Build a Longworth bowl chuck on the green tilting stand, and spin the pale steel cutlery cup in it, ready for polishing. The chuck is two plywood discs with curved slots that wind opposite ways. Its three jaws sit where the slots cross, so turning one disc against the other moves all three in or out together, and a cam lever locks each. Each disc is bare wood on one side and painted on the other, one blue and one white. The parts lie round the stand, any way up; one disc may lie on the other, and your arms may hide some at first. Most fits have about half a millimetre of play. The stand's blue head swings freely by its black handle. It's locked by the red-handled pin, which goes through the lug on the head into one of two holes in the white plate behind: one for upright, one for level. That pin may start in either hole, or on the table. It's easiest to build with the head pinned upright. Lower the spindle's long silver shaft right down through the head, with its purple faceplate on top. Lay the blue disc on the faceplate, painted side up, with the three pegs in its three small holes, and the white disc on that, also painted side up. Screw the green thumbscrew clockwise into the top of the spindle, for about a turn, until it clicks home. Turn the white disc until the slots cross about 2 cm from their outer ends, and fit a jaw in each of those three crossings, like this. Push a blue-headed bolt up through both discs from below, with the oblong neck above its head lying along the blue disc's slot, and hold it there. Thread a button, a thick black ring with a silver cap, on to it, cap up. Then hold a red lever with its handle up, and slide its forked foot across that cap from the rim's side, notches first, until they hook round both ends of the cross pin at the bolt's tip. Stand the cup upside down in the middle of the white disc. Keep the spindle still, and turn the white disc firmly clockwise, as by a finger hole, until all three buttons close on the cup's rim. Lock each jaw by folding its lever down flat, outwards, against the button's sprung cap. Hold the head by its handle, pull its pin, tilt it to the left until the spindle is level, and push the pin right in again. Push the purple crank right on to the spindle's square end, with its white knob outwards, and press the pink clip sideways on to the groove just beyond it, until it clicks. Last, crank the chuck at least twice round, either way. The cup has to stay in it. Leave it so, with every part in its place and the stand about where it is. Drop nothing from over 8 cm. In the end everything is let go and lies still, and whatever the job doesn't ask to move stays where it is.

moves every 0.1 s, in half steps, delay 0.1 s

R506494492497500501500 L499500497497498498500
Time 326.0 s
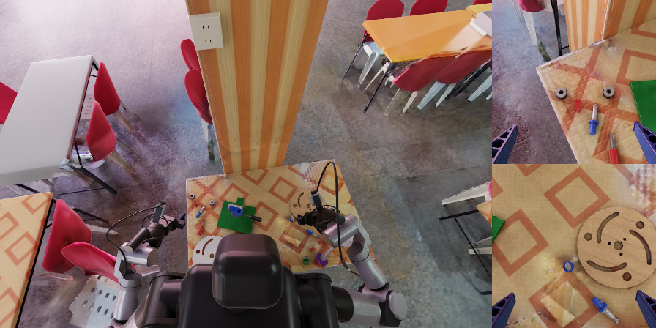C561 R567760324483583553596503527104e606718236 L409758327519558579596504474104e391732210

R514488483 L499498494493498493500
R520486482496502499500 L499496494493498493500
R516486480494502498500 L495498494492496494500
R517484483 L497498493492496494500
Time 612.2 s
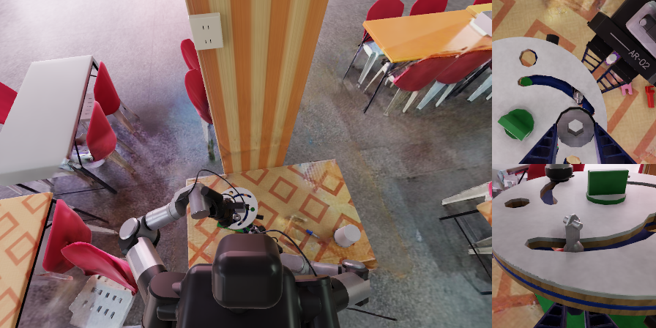C561 R487784316432527568570498571016e593734252 L483757315548588501501500400033e396711289

R500492500
R498492499
R498492499
R498492499
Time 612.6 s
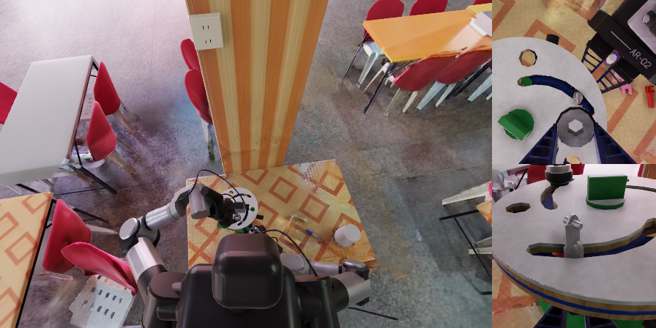C561 R487783316432527568570498571016e593733252 L483757315548588501501500400033e396711289

R500494500
R498494499
R498492499
R498490499
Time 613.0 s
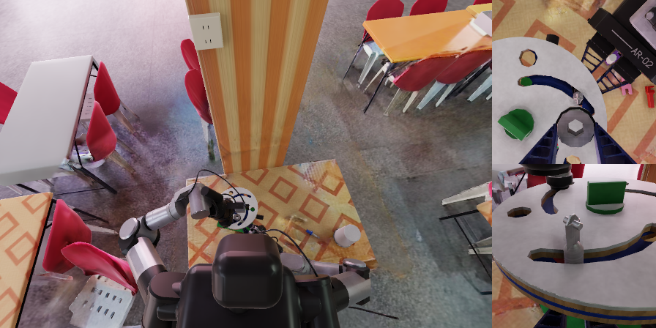C561 R487781316432527568570498571016e594733253 L483757315548588501501500400033e396711289

R498492499
R498492499
R498494499
R498496499
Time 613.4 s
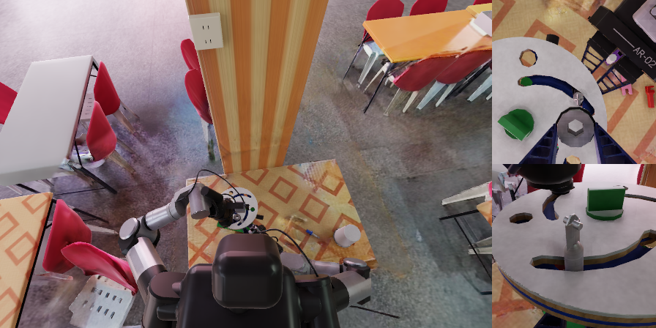C561 R487780316432527568570498571016e594732253 L483757315548588501501500400033e396711289

hold
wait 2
L508500498499500497490
L517502497501498496490
L517504497501498496490
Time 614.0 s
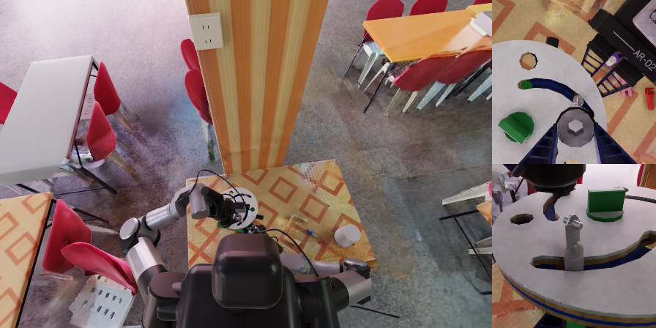C561 R487780316432527568570498571016e594732253 L485757315550587501502500400033e396712289

L512504496501500496490
L509502497
L509502497499498497490
L511502498
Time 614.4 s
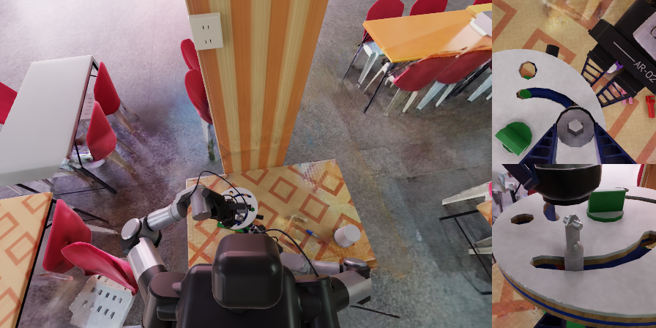C561 R487780316432527568570498571016e594732253 L487757315552585501502500400033e397713288

L511502498501500496490
L507500497
hold
hold
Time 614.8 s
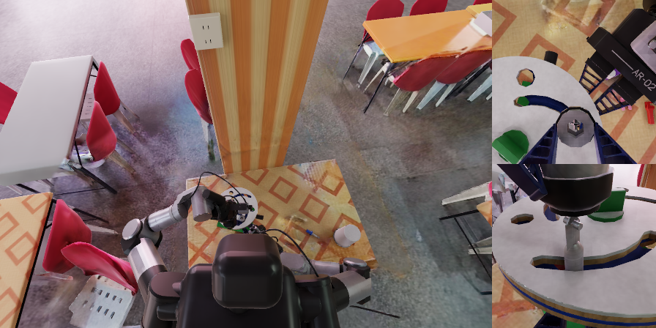C561 R487780316432527568570498571016e594732253 L489757314553585501502500400033e397714288

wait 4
L496504502499498502490
L496508502
L497510501
L498512499
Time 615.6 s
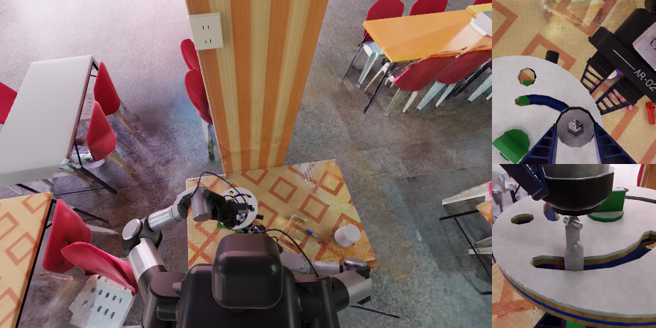C561 R487780316432527568570498571016e594732253 L489758315553585502503500400033e397715288

L500514500
L500512500
L499510497
L501512498
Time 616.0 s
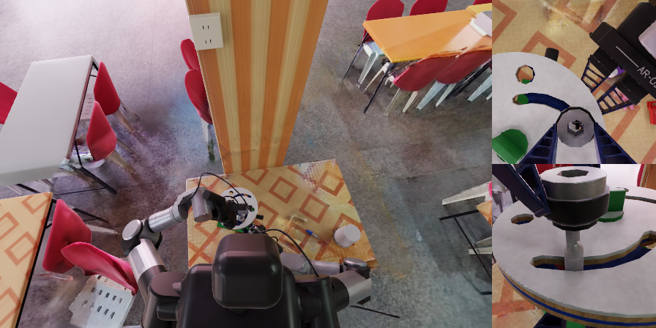C561 R487780316432527568570498571016e594732253 L488760315553585502503500400033e397715287

L501514498
L501512498
L500510500
L500512500
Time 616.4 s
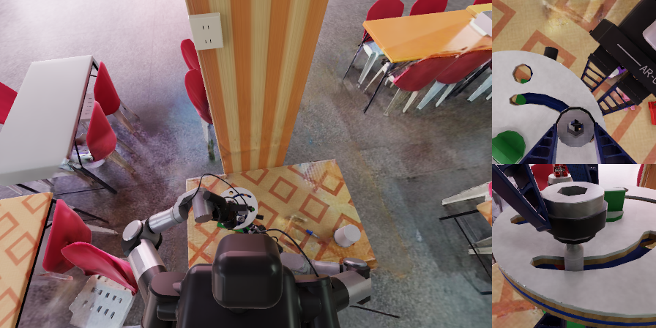C561 R487780316432527568570498571015e594732253 L488762315553585502503500400033e397716287

L501512498
L500510500
L500512500
L500514500
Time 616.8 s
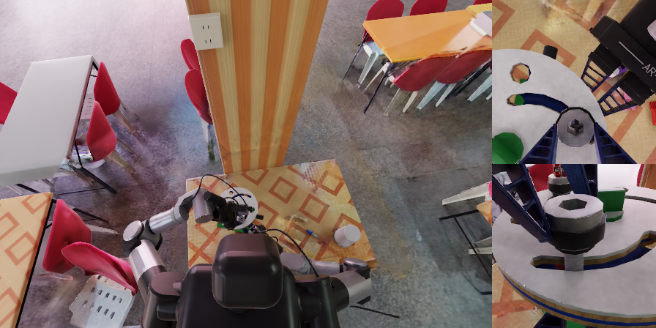C561 R487780316432527568570498571016e594732253 L489764315553585502503500400033e397717286

L501514498
L501510498
L500510500
L500512500
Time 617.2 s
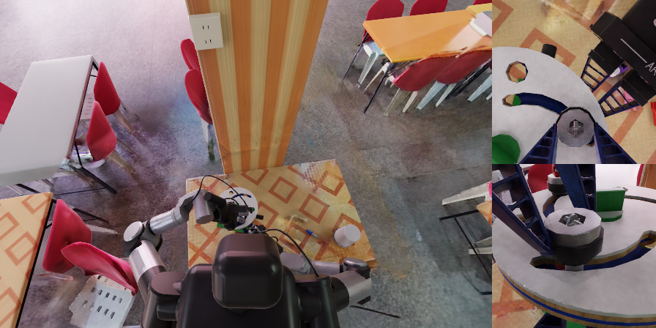C561 R487780316432527568570498571016e594732253 L489766314553585502503500400033e397718285

L500514500
L500512500
L500506500
hold
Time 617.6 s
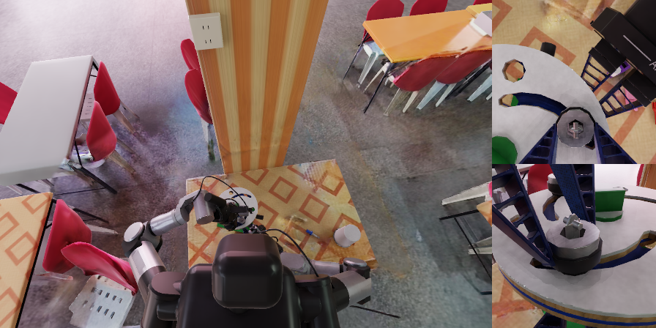C561 R487780316432527568570498571016e594732253 L489767314553585502503500400033e397718285

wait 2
L500502500499498502514
L500502500499498502514
L500500500500500500511
hold
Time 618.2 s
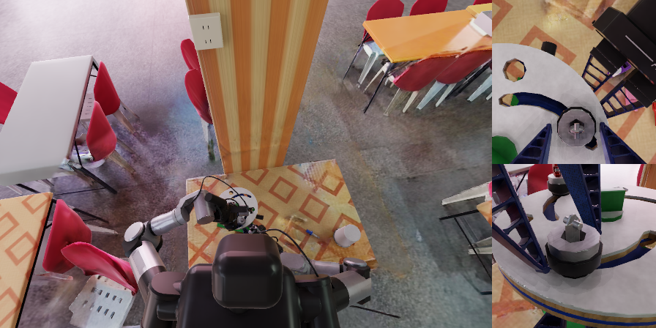C561 R487780316432527568570498571016e594732253 L489768315553585502504500400045e397718286

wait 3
L499474497
L499446497
L499440494
L496450488
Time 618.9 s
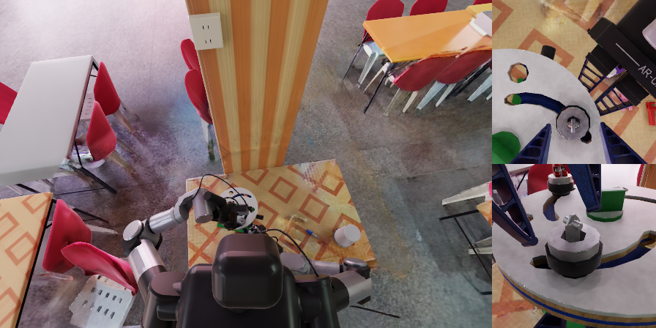C561 R487780316432527568570498571016e594732253 L488760314553585501504499400045e396715287

L492474470502500501485
L490492459502500501485
L488514448499502502492
L486526446
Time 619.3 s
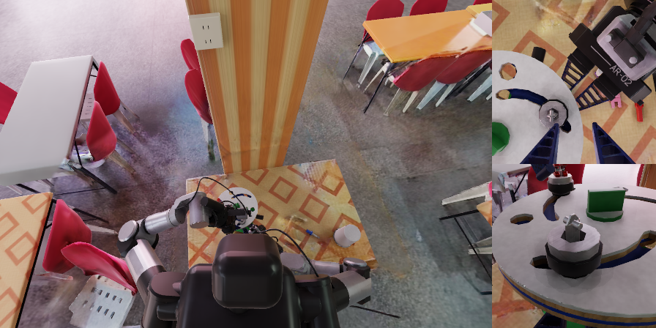C561 R487780316432527568570498571016e594732253 L486757306552585502504500400031e393714285

L487538445
L488546443499498502500
L491538453
L490540454
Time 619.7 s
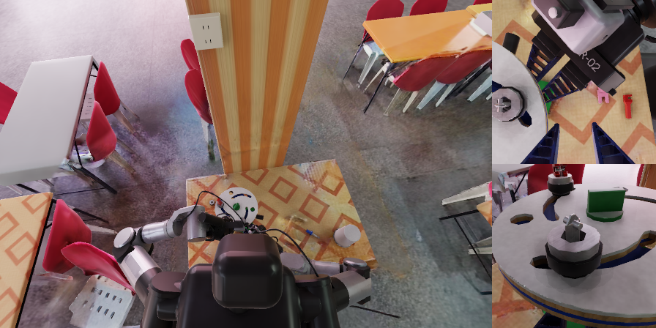C561 R487780316432527568570498571016e594732253 L484765296552586502505499400031e389718278

L489548456
L489548453
L492550455
L491556457499500502500
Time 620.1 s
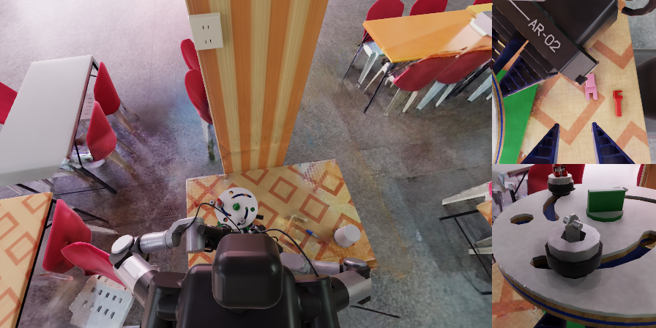C561 R487780316432527568570498571016e594732253 L482777287551586503506500400031e386722269

L491552457
L491552460
L491556460
L490554462
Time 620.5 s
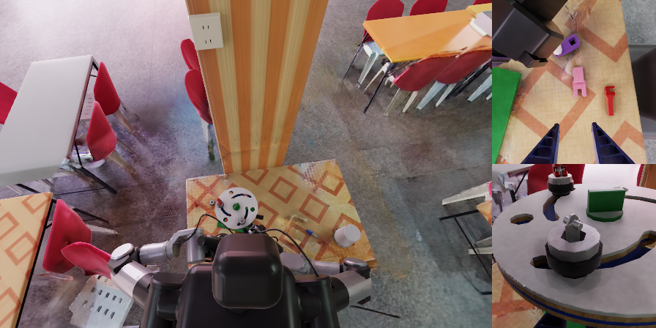C561 R487780316432527568570498571016e594732253 L481787280551586503505500400031e384725262

L489556463499498502500
L491562464
L492558463
L494558467
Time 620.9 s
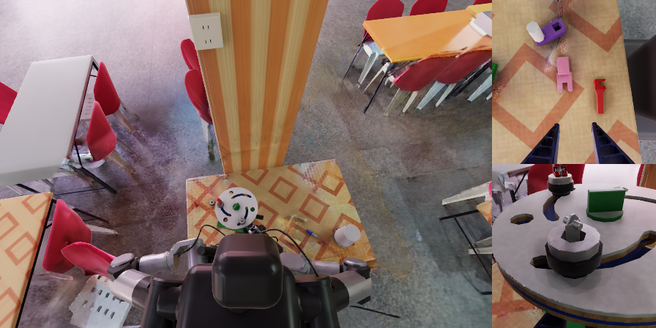C561 R487780316432527568570498571016e594732253 L479798274551586503506500400031e383728254

L493558468
L493554471
L495534482
L497528486499500502500
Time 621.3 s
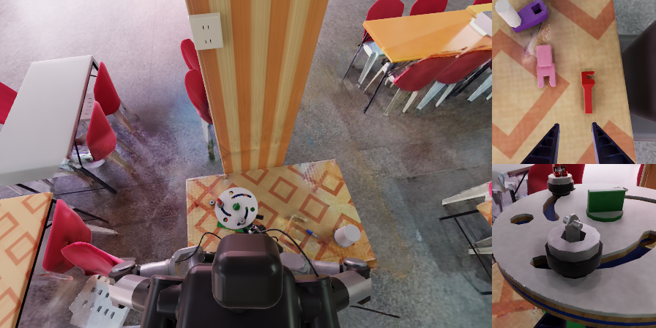C561 R487780316432527568570498571016e594732253 L478808269551586503506500400031e383730248

L498528489
L497528486
L498524489
L498520492
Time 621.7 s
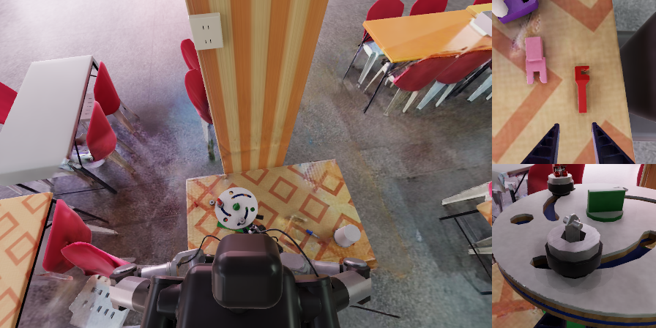C561 R487780316432527568570498571016e594732253 L477814267550586503506500400031e384732247

L499516494
L501512496
L502510494
L499510494
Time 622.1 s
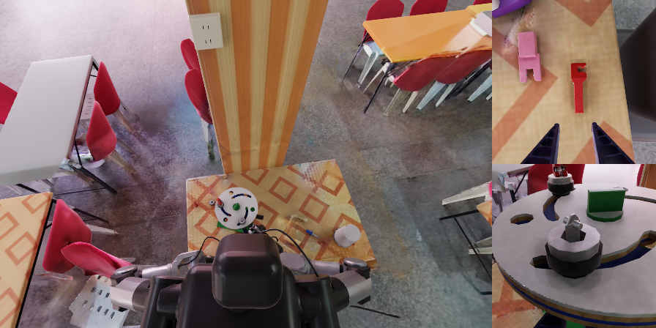C561 R487780316432527568570498571016e594732253 L477816266550586503506500400031e384732246

L499510494
L499510494
L501506496
hold
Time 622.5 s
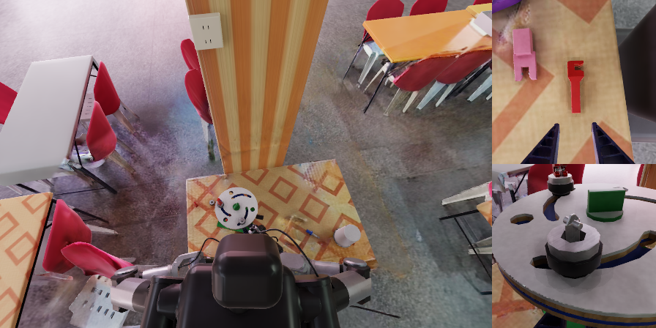C561 R487780316432527568570498571016e594732253 L477818265550586503506500400031e385733245

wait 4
L512520501502498501500
L523538502
L527546497
L523546502
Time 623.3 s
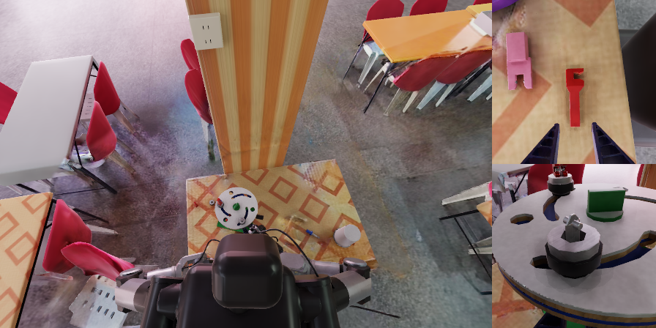C561 R487780316432527568570498571016e594732253 L481824265550586504507500400031e389737244

L512528504
L503512502
L502506501
L503502502500500500469
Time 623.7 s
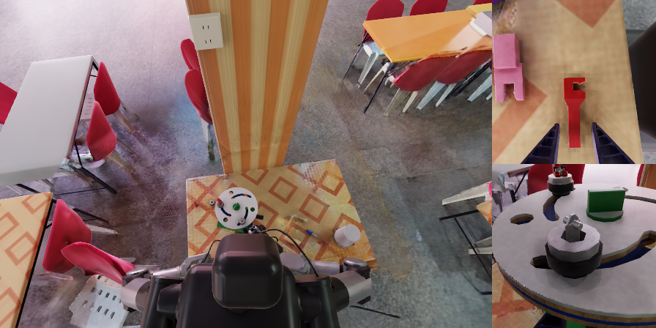C561 R487780316432527568570498571016e594732253 L483828265550587504507500400031e392740245

L501500503502500501469
L499500502502500501484
L498500499500500500491
L498500499500500500491
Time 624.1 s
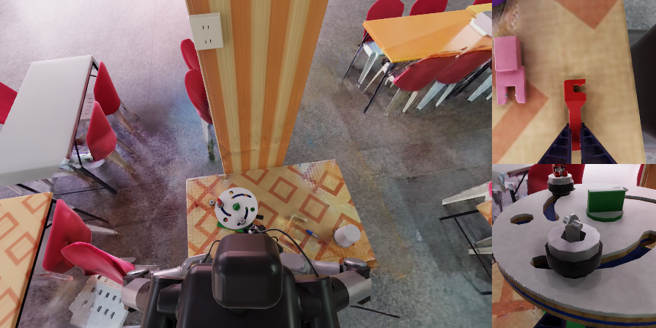C561 R487780316432527568570498571016e594732253 L483828266550587504507501400010e392740245

L498500499500500500491
L498460499
L498420499
L504440505
L505480506
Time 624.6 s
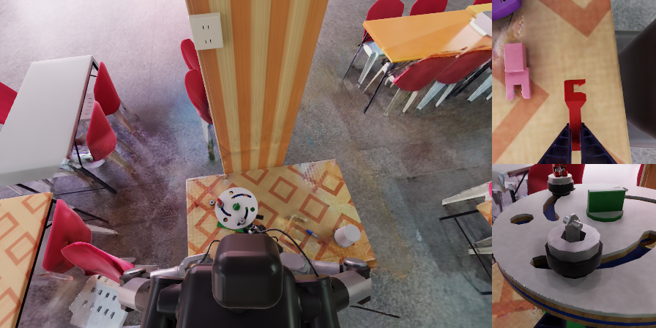C561 R487780316432527568570498571016e594732253 L483818265550587504506501400010e390738245

hold
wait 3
L488482506490486498491
L479466512481472496491
L479462517482470497491
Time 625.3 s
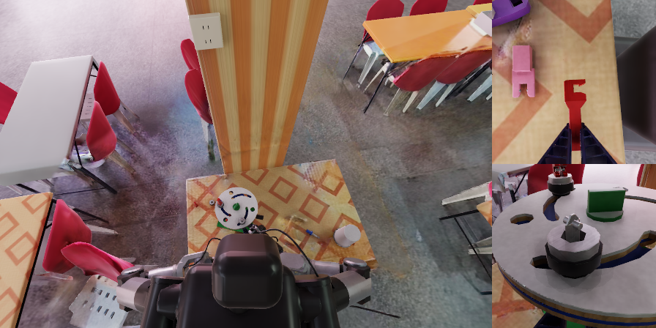C561 R487780316432527568570498571016e594732253 L480814267551586503520492402010e387735245

L484464513482470495491
L486466513480470494491
L487468515481470496491
L489468516481470496491
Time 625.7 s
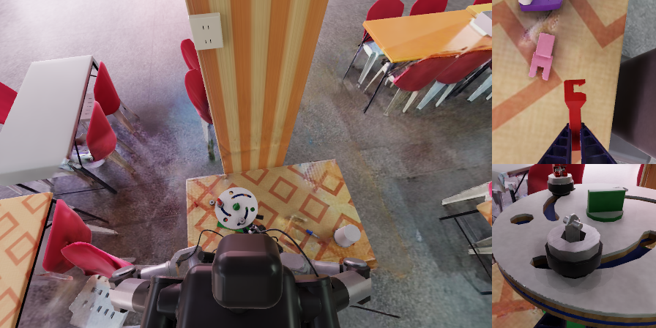C561 R487780316432527568570498571016e594732253 L478808269553585502538478410010e384731245

L490470515481470496491
L490472515481470496491
L493470514479472495491
L491470516481472496491
